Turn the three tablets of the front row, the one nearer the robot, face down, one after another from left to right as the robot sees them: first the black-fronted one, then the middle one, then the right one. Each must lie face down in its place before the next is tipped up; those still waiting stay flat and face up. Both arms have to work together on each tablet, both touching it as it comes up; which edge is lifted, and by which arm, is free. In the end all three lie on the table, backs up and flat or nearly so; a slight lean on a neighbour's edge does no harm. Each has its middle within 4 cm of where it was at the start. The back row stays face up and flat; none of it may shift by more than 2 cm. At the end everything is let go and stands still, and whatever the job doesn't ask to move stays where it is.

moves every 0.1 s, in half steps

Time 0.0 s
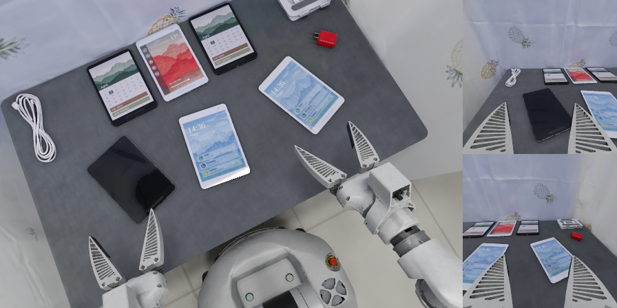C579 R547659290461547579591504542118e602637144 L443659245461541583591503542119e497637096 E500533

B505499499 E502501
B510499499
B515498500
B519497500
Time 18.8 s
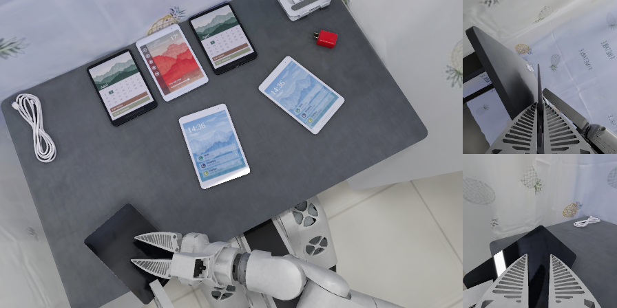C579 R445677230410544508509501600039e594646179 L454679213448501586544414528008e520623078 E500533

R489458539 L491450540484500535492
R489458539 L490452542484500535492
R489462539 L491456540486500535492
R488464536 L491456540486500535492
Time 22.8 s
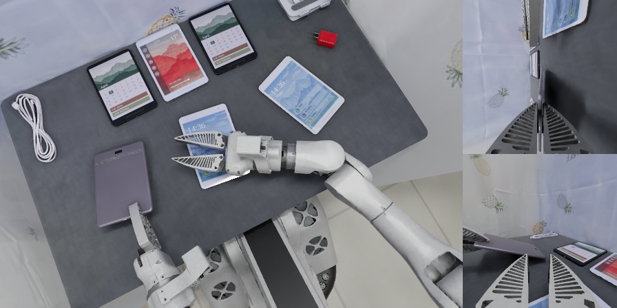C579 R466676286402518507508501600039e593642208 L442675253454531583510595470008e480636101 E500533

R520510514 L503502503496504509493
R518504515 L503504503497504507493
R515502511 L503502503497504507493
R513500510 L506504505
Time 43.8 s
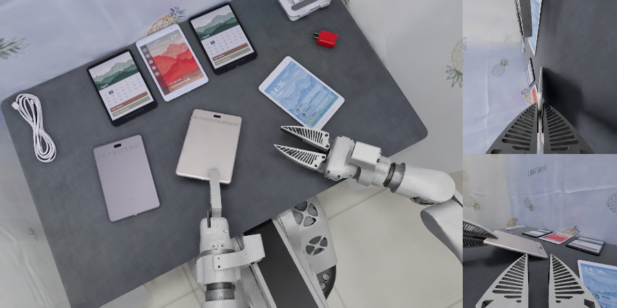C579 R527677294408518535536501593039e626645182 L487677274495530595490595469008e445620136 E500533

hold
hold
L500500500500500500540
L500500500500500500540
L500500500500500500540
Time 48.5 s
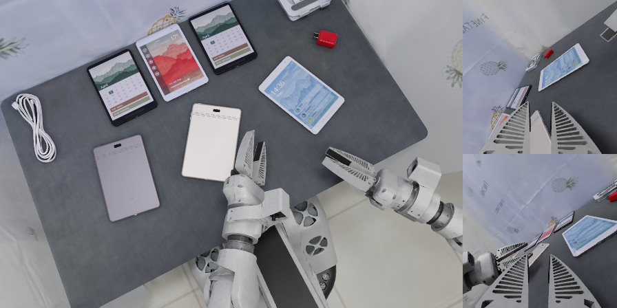C579 R555674281412508548539569561039e632640159 L514676295519534592557573461039e454629146 E500533

R528510477479506512500 L536500541497502477500
R539508476475508517500 L542508552492500470500
R530512478482504511500 L536502543495500478500
R530514476481504513500 L537498543495500478500
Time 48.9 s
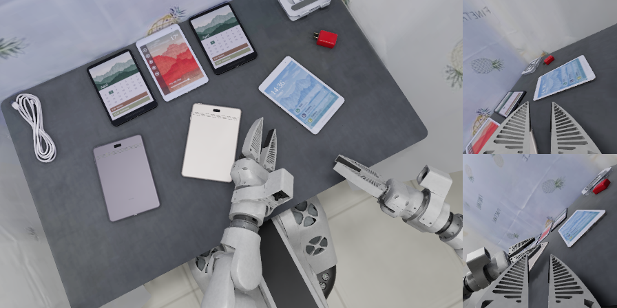C579 R560674278414506550535579550039e633638155 L520677302524535591567562459039e458631152 E500533

R539512476474508519500 L544504553492500470500
R530514478479506512500 L536498543495500478500
R530516478481504513500 L536498543493500477500
R539514476475506517500 L542504552489498471500
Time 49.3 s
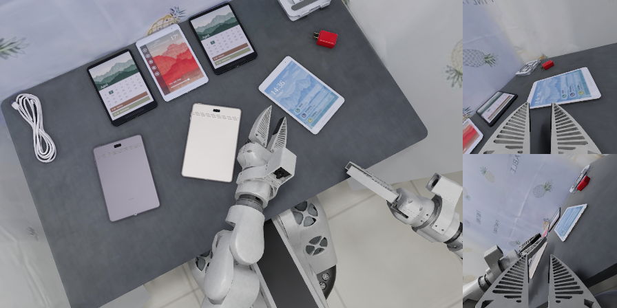C579 R568675275415503553527589537039e633637152 L527680310529536589576547456039e464633159 E500533

R529514480481504513500 L535498544494498480500
R530516478481504513500 L539498544493500477500
R538512475476506520500 L542504552489500471500
R530514478480504515500 L534498542492500479500
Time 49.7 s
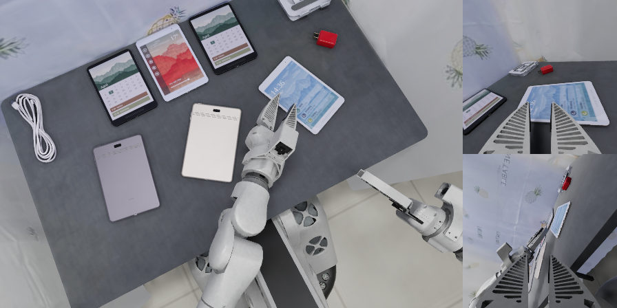C579 R576677271418501557516597521039e634636150 L534682320535537586584528454039e471632170 E500533

R524514480483504512500 L532494536495500482500
R525508483485504513500 L531498538493498481500
R523510482485504513500 L530498536492498483500
R518508484487502509500 L526494529496500485500
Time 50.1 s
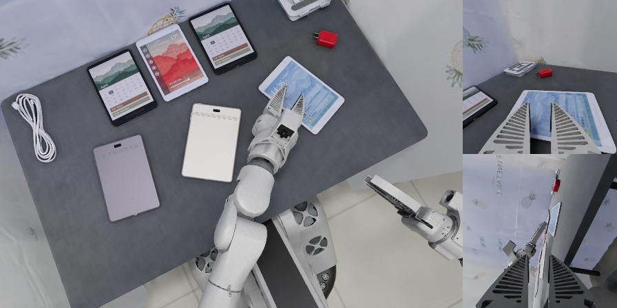C579 R581677268419499559507599511039e635635149 L539683327538538584587516454039e476630177 E500533

R509508489491500505500 L518494519498500490500
R509508491491502505500 L515496516497500492500
R510508492490502507500 L513496515496500489500
R509510491490500507500 L511496514496500489500
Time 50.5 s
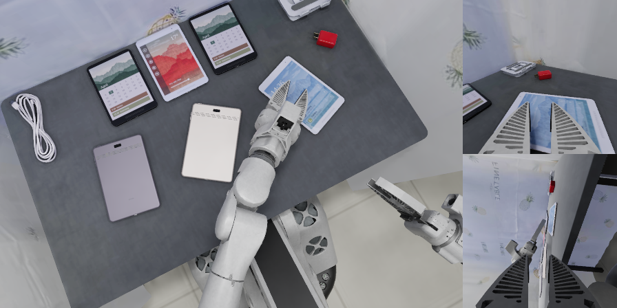C579 R583678267420499560503600505039e635635148 L542683329540538583588509454039e478629180 E500533

R508508493493500506500 L511494514497500492500
R507504494494502504500 L511494514497500492500
R505502494493502506500 L511494514497500492500
R504504491493500506500 L512494512497500492500
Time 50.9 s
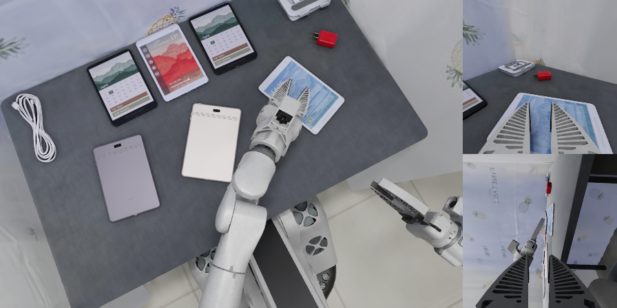C579 R585678266421498561499600501039e635635148 L543684332542539582588503454039e479627183 E500533

R502506495 L509494509
R499504497 L506494505
L503494503
L504492502
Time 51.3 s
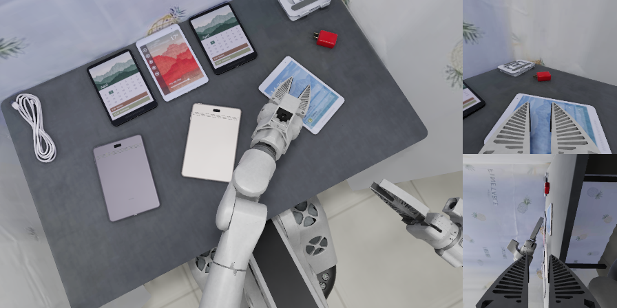C579 R585679266421498561498600500039e635635148 L544683332542539582589502453039e480626184 E500533

L504492502
L502496501
hold
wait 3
R497512503 L500516500
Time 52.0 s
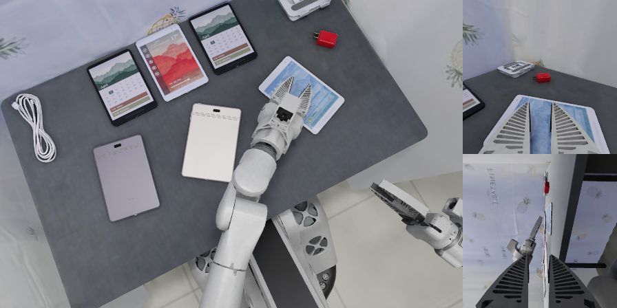C579 R585680266421499561498600500039e635635149 L544683332542538582589502454039e480626184 E500533

R494522504 L500532500
R488538508 L502534496
R486550511 L503528497
R488544512 L500524496
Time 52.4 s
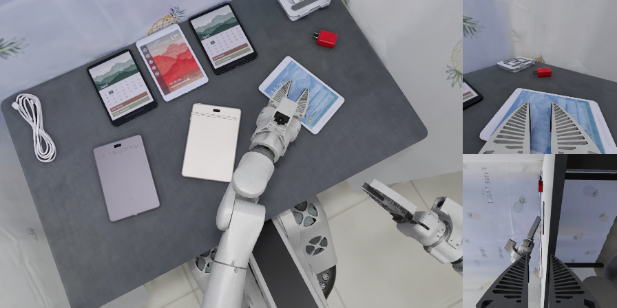C579 R583688267421499561498600499039e633637153 L544689332542538582589501454039e481626184 E500533

R491534511 L499520493
R495518506 L504516482
R497506503 L511514472
L515516456
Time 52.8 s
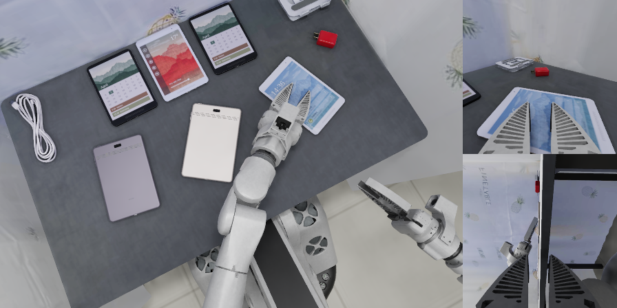C579 R583691268421499561498600500039e632639156 L545689329543537583589501454039e481629181 E500533

L519516449
L522516442
L524516438
L524516438
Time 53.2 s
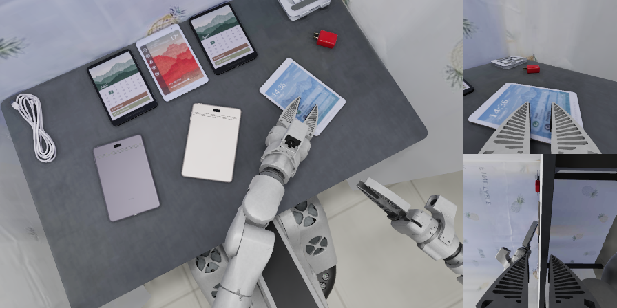C579 R582691268421499561498600500039e632639156 L550689319543537583589501454039e480634172 E500533

L524516438
L524516436
L524514436
L524516436
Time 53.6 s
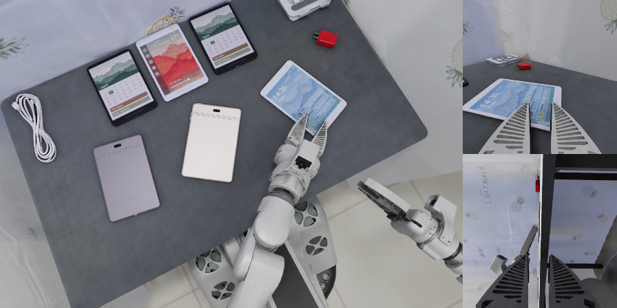C579 R582691268421499561498600500039e632639156 L555689308543537583589501454039e480639162 E500533

L524516438
L524514436
L524514436
L526516437
